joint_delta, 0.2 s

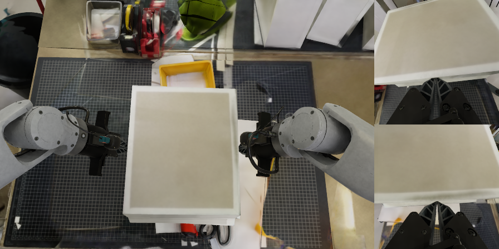R joints 43 -24 -51 -121 54 27 42, 351 -132 212, 14 47 -87, 99 -4 14, 0. L joints 126 21 -118 -122 -50 16 -45, 341 142 218, 14 -53 -84, -98 6 -20, 0. Camera 86 -12 1051, 36 1 -93, 3 -100 0

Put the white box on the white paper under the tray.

R554604458537406442621500 L575612419467393532610500
